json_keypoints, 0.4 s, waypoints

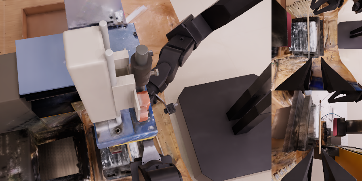R 559 94 257, 80 57 -20, 19 6 98, 21. L 551 261 290, 11 -42 -90, -99 0 -12, 24. Camera 602 386 1019, -9 -43 -90, -98 21 0
{"right": {"points": [462.8, 26.6, 280.4, 555.0, 93.0, 236.6, 563.0, 95.7, 277.1]}, "left": {"points": [538.0, 311.9, 398.2, 529.5, 261.0, 287.7, 572.8, 261.1, 292.9]}}

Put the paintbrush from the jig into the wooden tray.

{"right": {"points": [460.5, 25.7, 283.5, 552.8, 92.5, 240.1, 561.1, 94.7, 282.5]}, "left": {"points": [506.0, 340.6, 410.2, 498.8, 290.1, 299.4, 542.3, 290.1, 305.2]}}
